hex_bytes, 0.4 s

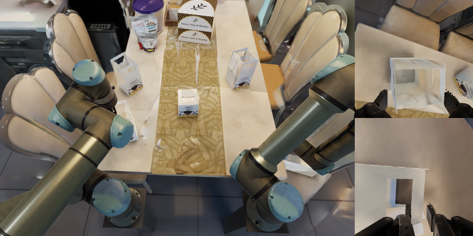R 579 1122 480, 0 100 -1, -96 0 27, 27. L -267 701 479, -7 96 26, -23 -27 93, 87. Camera 942, -1 85 53, 100 2 0

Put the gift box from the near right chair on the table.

7BA81E7F48097F2868B33800800800800800800010
